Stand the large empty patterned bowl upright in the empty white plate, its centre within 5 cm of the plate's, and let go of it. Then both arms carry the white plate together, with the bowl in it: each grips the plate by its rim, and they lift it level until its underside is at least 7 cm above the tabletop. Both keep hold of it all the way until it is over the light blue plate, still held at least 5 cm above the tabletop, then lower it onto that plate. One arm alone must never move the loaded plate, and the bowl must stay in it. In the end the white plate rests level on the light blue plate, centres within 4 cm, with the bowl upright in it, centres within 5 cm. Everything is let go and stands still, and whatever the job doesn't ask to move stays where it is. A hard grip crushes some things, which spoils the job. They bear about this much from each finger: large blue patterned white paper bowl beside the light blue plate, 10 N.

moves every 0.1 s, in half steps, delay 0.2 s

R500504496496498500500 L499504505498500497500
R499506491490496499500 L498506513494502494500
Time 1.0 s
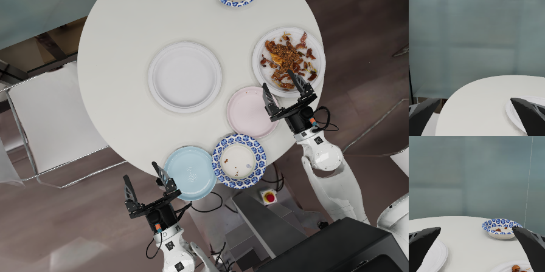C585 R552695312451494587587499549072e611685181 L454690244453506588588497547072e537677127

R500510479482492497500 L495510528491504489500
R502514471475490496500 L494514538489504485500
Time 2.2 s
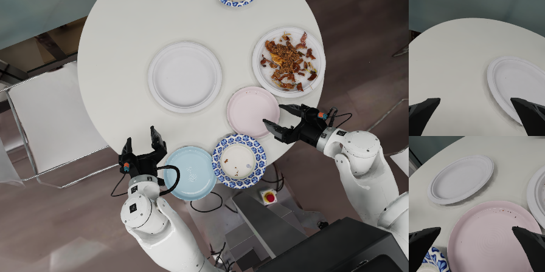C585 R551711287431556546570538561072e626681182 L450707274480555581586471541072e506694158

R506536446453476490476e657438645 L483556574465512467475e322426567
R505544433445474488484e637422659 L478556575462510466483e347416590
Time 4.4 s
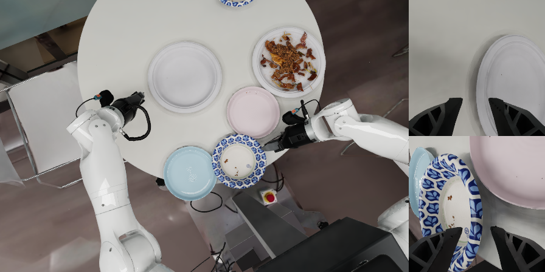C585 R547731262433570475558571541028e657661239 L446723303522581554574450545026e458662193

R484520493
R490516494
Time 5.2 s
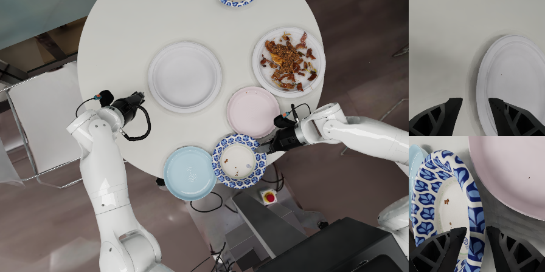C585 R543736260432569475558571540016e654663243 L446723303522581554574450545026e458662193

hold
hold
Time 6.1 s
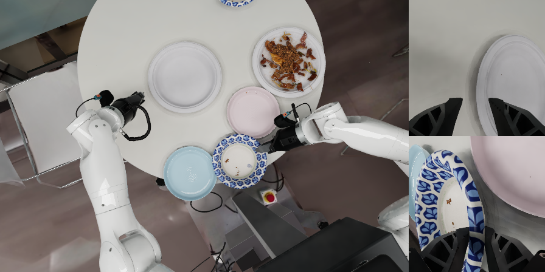C585 R543734260433570474559571539008e655661244 L446723303522581554574450545026e458662193

R490434515
R487448517
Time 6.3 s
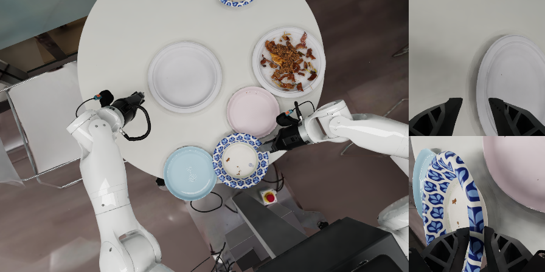C585 R543727260433570474559571539008e656656247 L446723303522581554574450545026e458662193

R490462515
R495482507
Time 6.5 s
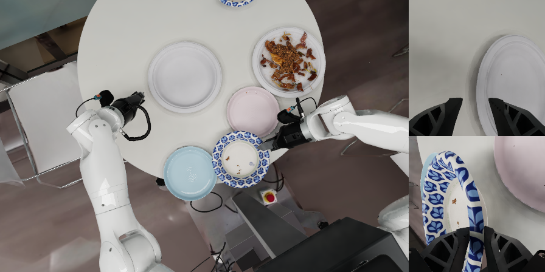C585 R542721262433570474559571539008e657653249 L446723303522581554574450545026e458662193

R498492504e501488509
Re500490507
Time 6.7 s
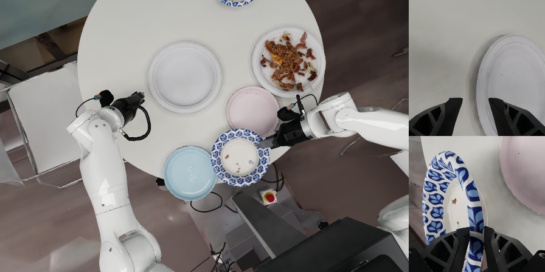C585 R541719263433570474559571539008e657652250 L446723303522581554574450545026e458662193

hold
hold
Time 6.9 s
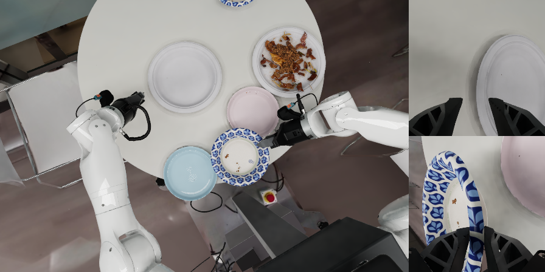C585 R541718263433570475559571540008e657651251 L446723303522581554574450545026e458662193

R497496499
hold
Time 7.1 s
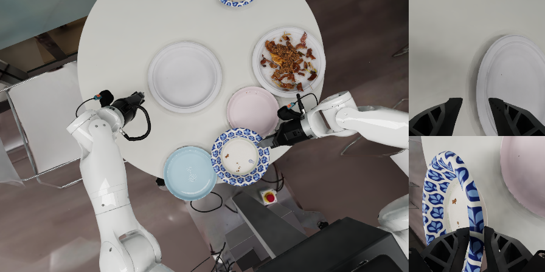C585 R541718263433570475559571540008e657651251 L446723303522581554574450545026e458662193

hold
hold
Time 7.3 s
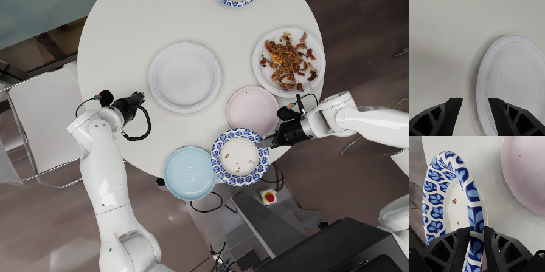C585 R541718263433570474558571540008e657651251 L446723303522581554574450545026e458662193

hold
R491500512
R484500525500504500500
R468502553500508500500
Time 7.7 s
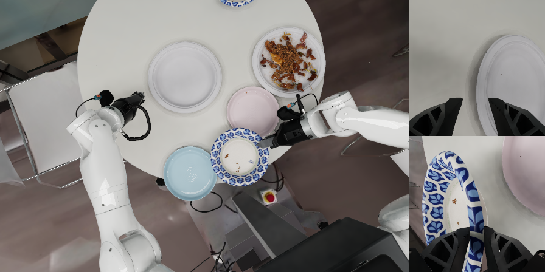C585 R540718263433570475558571540008e656652251 L446723303522581554574450545026e458662193

R454502573500510500500
R436500597501514502500e438556536
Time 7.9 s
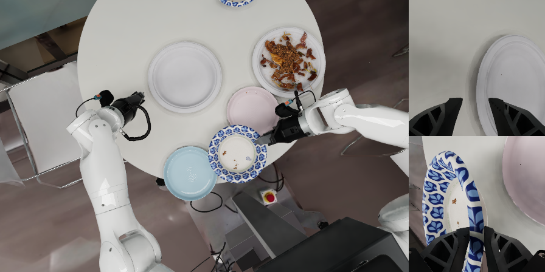C585 R538718267433570476559571539008e654655252 L446723303522581554574450545026e458662193

R429500610501518502500e426548547
R428500615500518500500
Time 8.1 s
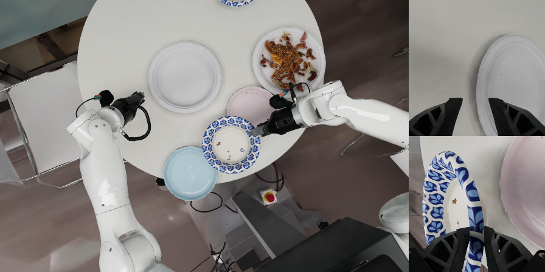C585 R533718275431570478560571536008e649661254 L446723303522581554574450545026e458662193

R427500613500518500500
R427500613500518500500
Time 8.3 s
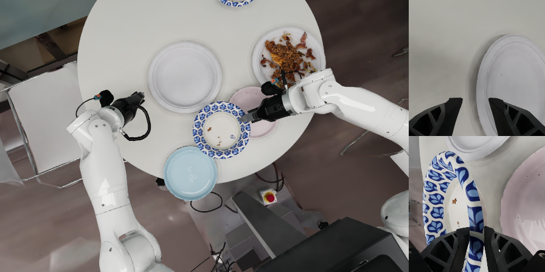C585 R525718286430569483562571533008e641666258 L446723303522581554574450545026e458662193

R427500613500516500500
R429504610500516500500e407498551
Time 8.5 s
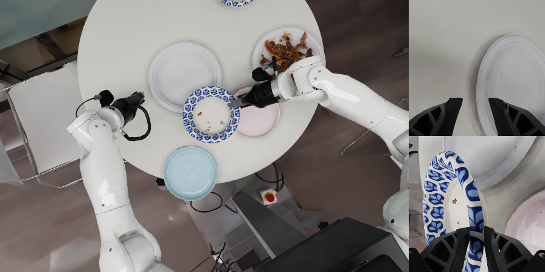C585 R518718297429569488564571529008e632671262 L446723303522581554574450545026e458662193

R433508608499516498500e411486549
R445522594501512497500
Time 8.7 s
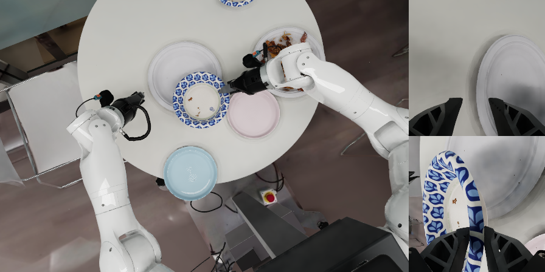C585 R510718308428569492565571525008e622672267 L446723303522581554574450545026e458662193

R452532578500510500500
R471550554499506498500
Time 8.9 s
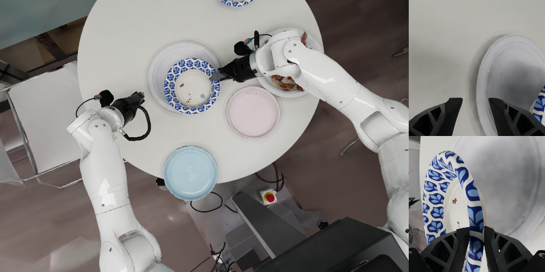C585 R503718319428569495567571522008e613671271 L446723303522581554574450545026e458662193

R482558533
R494556517e472486511
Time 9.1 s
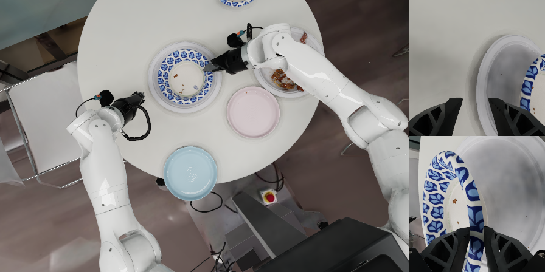C585 R498722326428569498567571520008e605670273 L446723303522581554574450545026e458662193

R499550510e481486511
R504540507
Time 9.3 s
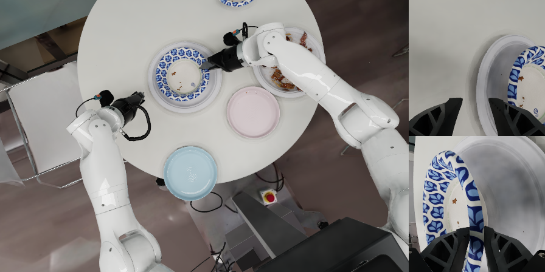C585 R496727328428569498567571520008e600670274 L446723303522581554574450545026e458662193

R503532501
R502520499
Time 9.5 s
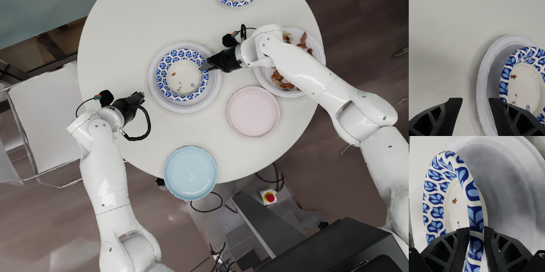C585 R496731329428569498567571520008e599669275 L446723303522581554574450545026e458662193

R503514498
R502510499
